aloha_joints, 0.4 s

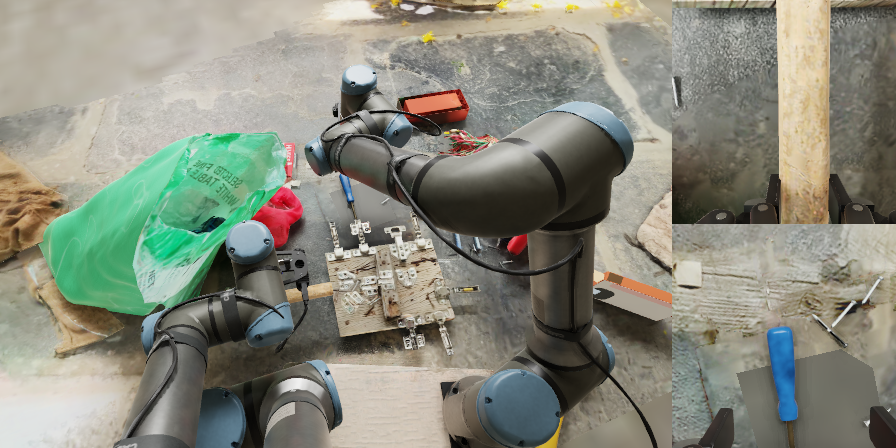R joints -60 -124 -91 -55 91 25, 631 -31 108, 1 0 -100, 9 -100 0, 88. L joints -76 -69 -153 -47 91 96, 264 182 121, 0 0 -100, -99 -13 0, 33. Camera -26 53 1012, 47 -3 -88, -6 -100 0
[-1.329, -1.200, -2.673, -0.822, 1.596, 1.674, 0.38, -1.039, -2.161, -1.596, -0.964, 1.592, 0.438, 1.00]

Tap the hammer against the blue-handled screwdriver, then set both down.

[-1.329, -1.200, -2.673, -0.822, 1.596, 1.674, 0.00, -1.033, -2.188, -1.590, -0.949, 1.598, 0.445, 1.00]
